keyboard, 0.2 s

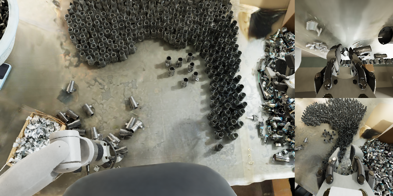R 363 690 315, -40 50 77, 89 0 45, 31. L -109 919 98, 43 90 8, -18 0 98, 19. Camera 935, 0 95 31, 100 0 0

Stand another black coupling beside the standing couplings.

R> x1 L> r1 w1 x19
